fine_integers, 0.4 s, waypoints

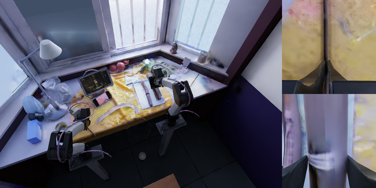R 341 -337 73, 67 -3 -75, -6 -100 -1, 56. L 246 308 19, 65 33 -68, 46 -89 1, 5. Camera -423 92 1101, 56 -22 -80, -37 -93 0
34076,-33731,7314,29253,-921,11179,5573,24582,30835,1865,-26520,-6569,-11525,459

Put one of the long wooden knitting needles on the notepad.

34378,-34178,3381,29203,-1442,10558,1513,25193,30558,3913,-26438,-6975,-12724,0
